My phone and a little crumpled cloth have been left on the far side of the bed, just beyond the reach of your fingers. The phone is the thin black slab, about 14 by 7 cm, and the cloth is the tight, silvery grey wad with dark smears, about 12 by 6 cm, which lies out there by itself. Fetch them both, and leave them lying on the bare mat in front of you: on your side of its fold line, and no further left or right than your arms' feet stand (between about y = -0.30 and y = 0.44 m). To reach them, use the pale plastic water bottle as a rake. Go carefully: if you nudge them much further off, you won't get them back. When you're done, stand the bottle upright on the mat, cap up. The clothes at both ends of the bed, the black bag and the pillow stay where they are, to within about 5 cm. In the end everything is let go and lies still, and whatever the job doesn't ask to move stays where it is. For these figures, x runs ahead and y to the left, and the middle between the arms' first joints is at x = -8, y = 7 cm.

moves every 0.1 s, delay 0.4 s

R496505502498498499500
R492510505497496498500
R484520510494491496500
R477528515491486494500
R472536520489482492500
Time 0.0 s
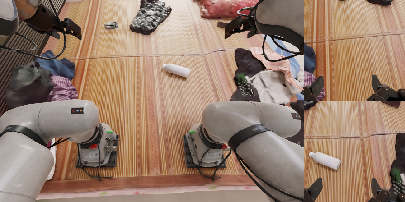C566 R589580361502589546600498500089e575529212 L417582362501589545600500496089e435529213

R469540525488480490500
R468542528487478489500
R468542530486478489500
R468542531486477489500
R469542532486477489500
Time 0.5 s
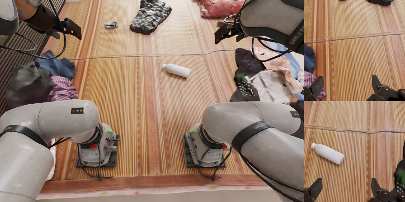C566 R581589363501593538599494512089e578523219 L417582362501589545600500496089e435529213

R468543533486477489500
R468543533486477489500
R467543534486477489500
R467544534486478490500
R466544534486478490500
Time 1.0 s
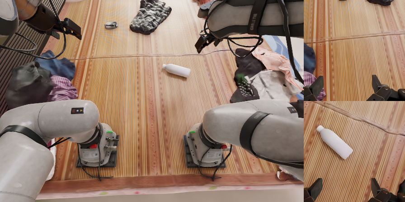C566 R570604370504597523592488537089e581509239 L417582362501589545600500496089e435529213

R467544534486477490500
R467544533486477490500
R467544531485478490500
R467543530485478490500
R468542530485478490500
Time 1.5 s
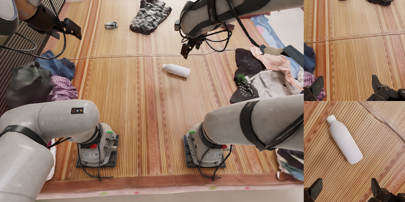C566 R556621379513599506575486565089e574501272 L417582362501589545600500496089e435529213

R471538528486480490500
R474534526487482491500
R478527523489485492500
R482522520491487494500
R488514516494490495500
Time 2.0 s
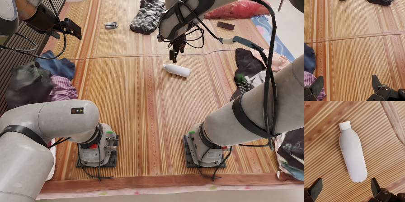C566 R543638387525597494554492584089e564506299 L417582362501589545600500496089e435529213

R492508513495492496500
R496502509497494497500
R499498506498496498500
R500496504499497499500
R501495503
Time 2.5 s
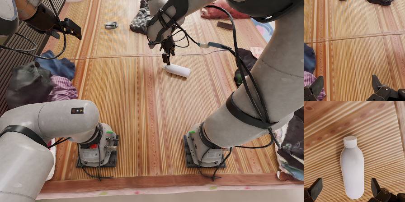C566 R536649393533593487540499592089e557514316 L417582362501589545600500496089e435529213

R502494502
R502495501
R501496501
R501497500
R500498500
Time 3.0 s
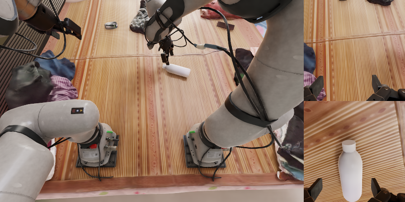C566 R535650395534593486537500593089e555516318 L417582362501589545600500496089e435529213

R500498499
hold
hold
hold
hold
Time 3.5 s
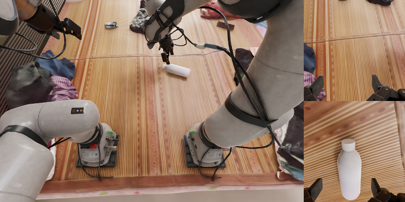C566 R535649395535592486536500593089e555516318 L417582362501589545600500496089e435529213

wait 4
R504506498
R507513497501500501500
R512527495501500502500
R516539494502500504500
R515536496502500504500
R515537498502500503500
R512535499502501503500
R510533500502501503500
R507527501
R506525502
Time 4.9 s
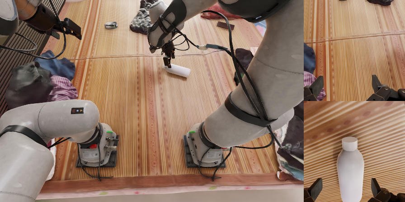C566 R538656393534593487535501594089e556517319 L417582362501589545600500496089e435529213

R505522502
R505521502
R505521502
R505519502
R505519502
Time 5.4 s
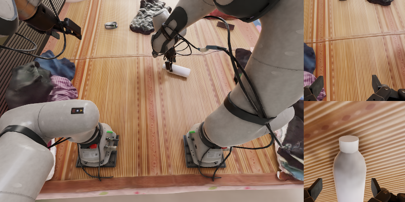C566 R541664392533593487534501594089e556519322 L417582362501589545600500496089e435529213

R505519502502502501500
R505519502502502501500
R504516502502502501500
R503514503502503501500
R502512503502503501500
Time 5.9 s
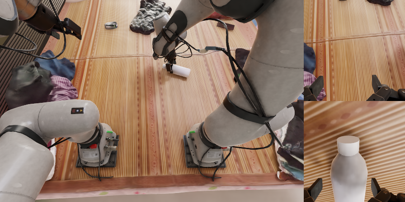C566 R543668391533593487533501594089e556520324 L417582362501589545600500496089e435529213

R502510503503503502500
R501510504503503502500
R502510503502503501500
R502509502
R502507501
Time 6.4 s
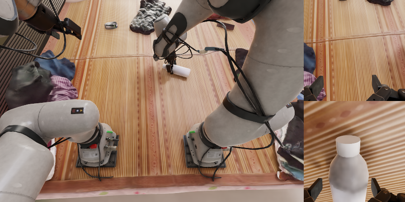C566 R543670391534593487533502594089e555521325 L417582362501589545600500496089e435529213

R500504501
hold
R499499501
R499498501
R499498501
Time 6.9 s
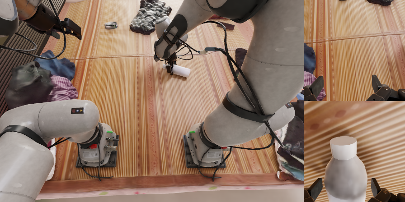C566 R544672392532594487535500594089e556522326 L417582362501589545600500496089e435529213

R499498501
R499498501
R499498501
hold
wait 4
R500499499500500500460
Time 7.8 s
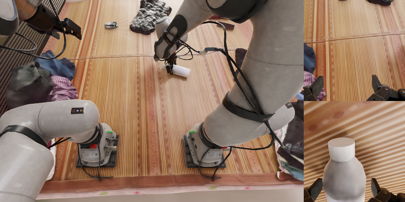C566 R544672392532594488535500594089e555522326 L417582362501589545600500496089e435529213

R500499499500500500460
R500499499500500500460
R500499499500500500460
R500499499500500500460
R500499499500500500460
R500499499500500500460
hold
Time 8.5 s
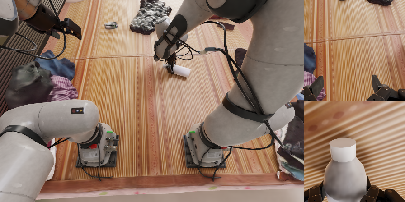C566 R544672392532594488535500594066e555522326 L417582362501589545600500496089e435529213

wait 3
R501490499
R501480499
R503461500500499502490
R504442500500499504490
R512432502501497511490
R519428502501495518490
R528438502501494523490
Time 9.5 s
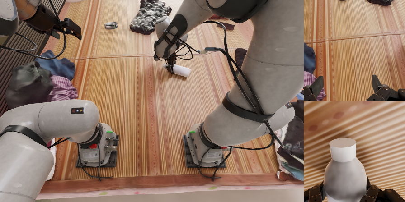C566 R544671393532594488535500594065e556521325 L417582362501589545600500496089e435529213

R533450502502493525490
R532461504503492527490
R528469506505491527490
R524475509505491527490
R522478511506492527490
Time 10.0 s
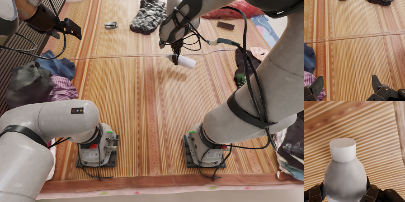C566 R548650396518598489532504595065e564512314 L417582362501589545600500496089e435529213

R521481513506492527490
R521483512506492527490
R521484512506492527490
R521485516506492527490
R521487519506492528490
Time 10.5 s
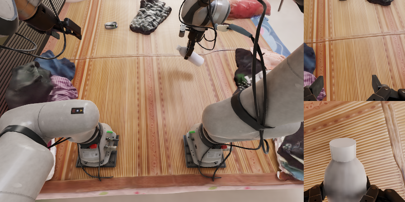C566 R559641397485598492522512597065e572507305 L417582362501589545600500496089e435529213

R521491522506492528490
R521495524506492528490
R521498525506492528490
R521500526506493529490
R522501527506493529490
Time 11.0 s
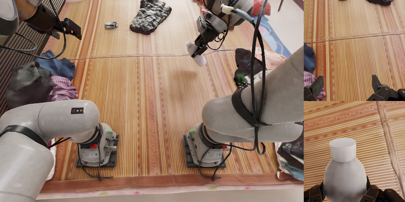C566 R566637397457590493511513599065e578507305 L417582362501589545600500496089e435529213

R522501527506493529490
R522502527506494527490
R517501525506496522490
R514501523506497520490
R511499521505497518490
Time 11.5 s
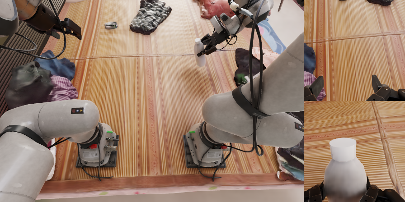C566 R574636400429570489496511599065e589515317 L417582362501589545600500496089e435529213

R509497519505497516490
R510497519505498515490
R510497518506498515490
R509497517505499514490
R508497515505500512490
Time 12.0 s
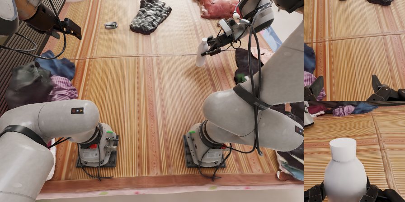C566 R580637403416552486488508599065e600526327 L417582362501589545600500496089e435529213

R507497514505500511490
R506496514505500511490
R504495513505500509490
R503495512505501507490
R503495511505502506490
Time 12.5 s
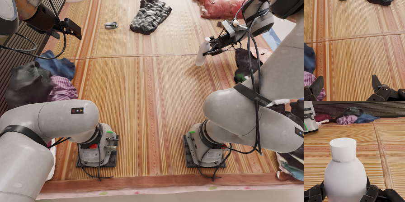C566 R582638404411543483484506599065e605533331 L417582362501589545600500496089e435529213

R502494510504502506490
R502494510504502506490
R502496508503501505490
R502499505502501503490
R501500502
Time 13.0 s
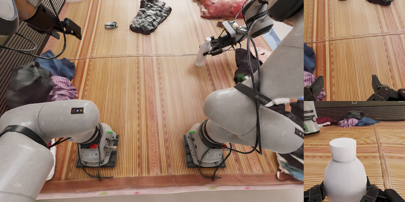C566 R583638406410539483483504598065e607537333 L417582362501589545600500496089e435529213

hold
hold
hold
hold
hold
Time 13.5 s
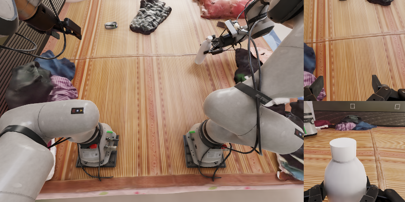C566 R584637408408536485484500599065e609539333 L417582362501589545600500496089e435529213

hold
R500506499
R500511499500500500490
R500512499
R500515499
R501516500
R501516501
R502516503
R503516503
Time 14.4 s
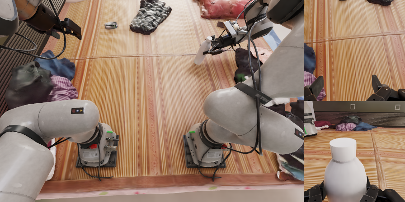C566 R583638408407535485484500599065e609539334 L417582362501589545600500496089e435529213

R503516504
R503514504e508508501
R503512503e507506500
R503510502
R504508501
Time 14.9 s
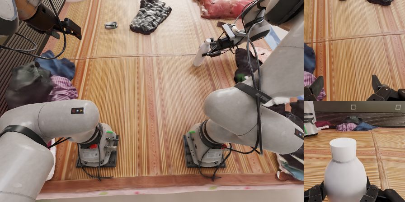C566 R583641407407533485484500599065e610541335 L417582362501589545600500496089e435529213

R503508500
R503508500
R502507500
R501505500
R501503500
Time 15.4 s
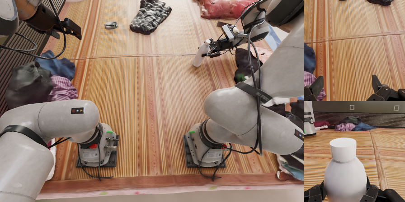C566 R583643408407533486485500599065e611543335 L417582362501589545600500496089e435529213

hold
hold
hold
hold
hold
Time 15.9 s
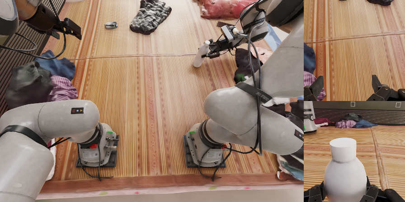C566 R583645408408535485484499599065e611543335 L417582362501589545600500496089e435529213

hold
R499499500500500501525
R500499500500500501525
R500499500500500501525
R500500499499500500516
R500501498499500500507
R500502498
R500502498
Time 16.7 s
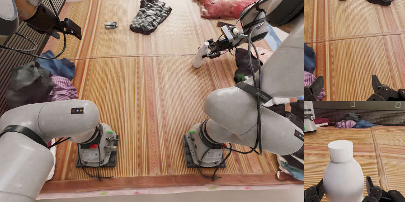C566 R583644408407535485484499599078e611543335 L417582362501589545600500496089e435529213

R500502498
R500502498
R500502498
R500502499
hold
R502492499500500497500
R503483500501500495500
R505469500502500490500
R506457500502500486500
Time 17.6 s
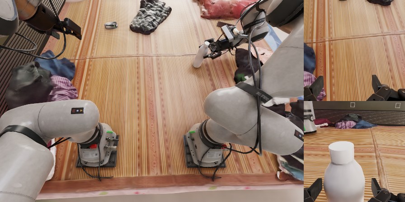C566 R583644408407535485484500599090e611543334 L417582362501589545600500496089e435529213

R505456498501502480500
R503460496501505476500
R501471495500507473500
R499478492499509472500
R499485491499510472500
